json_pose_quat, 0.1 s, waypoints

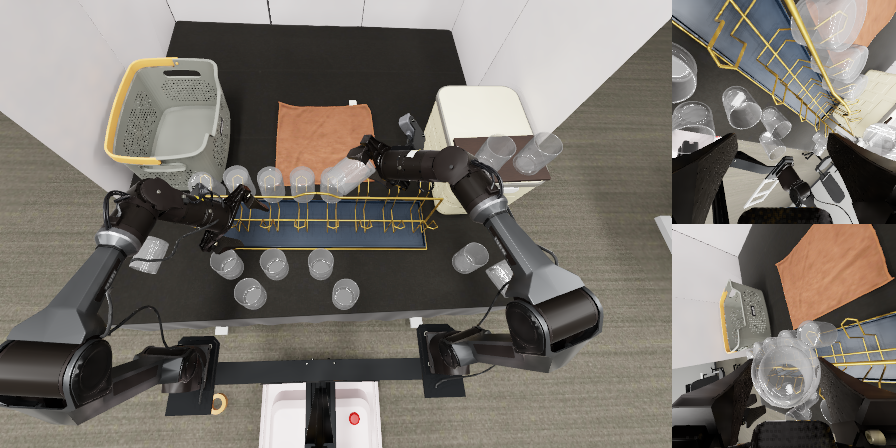R 386 -104 296, 49 59 -64, -22 -62 -75, 66. L 277 153 221, 13 -56 -82, 60 -61 52, 97. Camera 0 0 850, 40 -6 -92, -5 -100 4
{"right": {"position": [0.386, -0.104, 0.296], "rotation": [0.381, -0.881, 0.205, -0.190], "gripper": 0.066}, "left": {"position": [0.277, 0.153, 0.221], "rotation": [0.302, 0.896, 0.324, -0.036], "gripper": 0.097}}

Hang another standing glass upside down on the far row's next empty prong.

{"right": {"position": [0.421, -0.116, 0.276], "rotation": [0.291, -0.927, -0.023, -0.235], "gripper": 0.056}, "left": {"position": [0.250, 0.214, 0.161], "rotation": [0.084, 0.956, 0.278, 0.049], "gripper": 0.098}}
